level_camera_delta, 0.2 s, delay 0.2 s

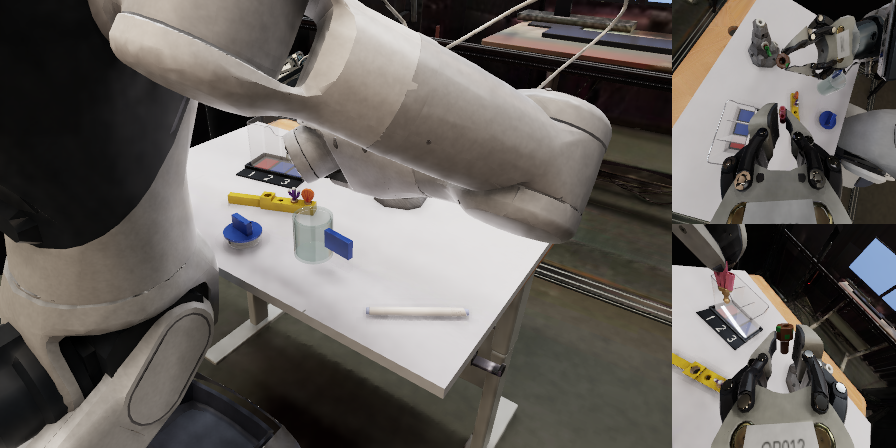R -20 320 892, -4 18 98, 88 -47 12, 21. L -115 292 931, 72 62 -31, -23 -21 -95, 7. Camera 490, 0 53 85, 100 0 0

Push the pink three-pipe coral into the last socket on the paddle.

R510503476484487493479 L492556465511503512493
